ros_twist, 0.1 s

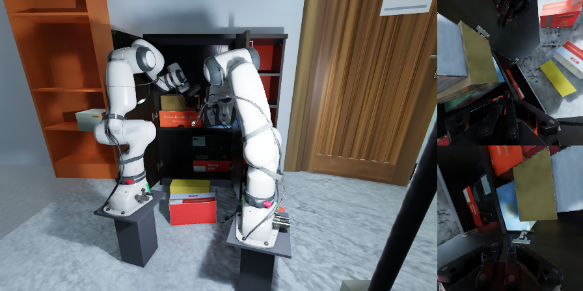R 645 -9 624, 84 17 -52, 54 -12 83, 15. L 668 228 670, 29 -36 -89, -87 28 -40, 1. Camera -730 -333 921, 91 26 -33, 27 -96 1

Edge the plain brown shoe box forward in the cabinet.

right_twist: {linear: {x: 0.000, y: 0.000, z: 0.000}, angular: {x: 0.00, y: 0.00, z: 0.00}}
right_gripper: {position: 0.015}
left_twist: {linear: {x: 0.002, y: -0.004, z: 0.002}, angular: {x: 0.00, y: 0.00, z: 0.00}}
left_gripper: {position: 0.000}
